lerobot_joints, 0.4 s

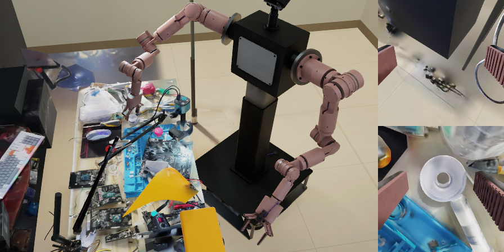R joints -56 58 74 -79 30 107 104, 502 -466 42, 3 -26 -97, -100 -9 -1, 68. L joints -82 -99 94 -98 18 42 -25, 583 442 -7, 75 0 -67, 1 -100 1, 81. Torso joints 108. Base. Camera 1386 919 1512, -50 -52 -69, -73 69 0
{"right_j1.pos": -56.0, "right_j2.pos": 58.2, "right_j3.pos": 74.4, "right_j4.pos": -78.8, "right_j5.pos": 30.3, "right_j6.pos": 106.5, "right_j7.pos": 104.5, "right_grip.pos": 83, "left_j1.pos": -81.8, "left_j2.pos": -98.9, "left_j3.pos": 93.8, "left_j4.pos": -98.5, "left_j5.pos": 18.4, "left_j6.pos": 42.5, "left_j7.pos": -24.7, "left_grip.pos": 100, "t1.pos": 108.0, "forward.pos": 0.0, "left.pos": 0.0, "turn_left.pos": 0.0}

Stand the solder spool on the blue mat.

{"right_j1.pos": -57.3, "right_j2.pos": 59.1, "right_j3.pos": 74.1, "right_j4.pos": -77.0, "right_j5.pos": 29.6, "right_j6.pos": 103.8, "right_j7.pos": 104.2, "right_grip.pos": 48, "left_j1.pos": -81.8, "left_j2.pos": -98.9, "left_j3.pos": 93.8, "left_j4.pos": -98.5, "left_j5.pos": 18.4, "left_j6.pos": 42.5, "left_j7.pos": -24.7, "left_grip.pos": 100, "t1.pos": 108.0, "forward.pos": -0.1, "left.pos": 0.0, "turn_left.pos": 0.0}
